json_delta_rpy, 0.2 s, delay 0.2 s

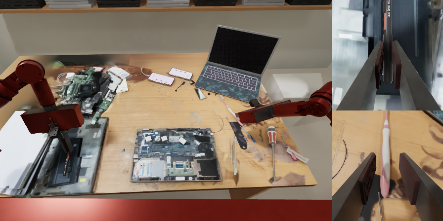R 543 -332 45, 55 19 -81, 33 -95 0, 27. L 376 374 45, -41 -7 -91, -18 98 0, 9. Base. Head 0 52. Camera 113 0 605, 63 0 -78, 0 -100 0

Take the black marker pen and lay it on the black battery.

{"right": {"position": {"x": -0.8, "y": 2.1, "z": -11.0}, "rotation": {"roll": 0.0, "pitch": 0.5, "yaw": -0.6}, "grip": 0.28}, "left": {"position": {"x": -0.2, "y": 0.1, "z": -2.9}, "grip": 0.00}}
